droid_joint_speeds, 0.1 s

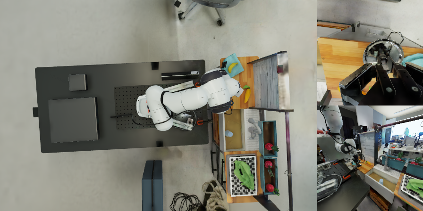R joints 17 50 -1 -126 9 183 -3, 495 129 51, 10 2 -99, -17 99 0, 17. Camera 12 62 2009, -1 -3 -100, 100 -1 -1

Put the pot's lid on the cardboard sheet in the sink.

[-0.12, -0.40, -0.02, -0.26, -0.04, -0.15, -0.09, 1.00]
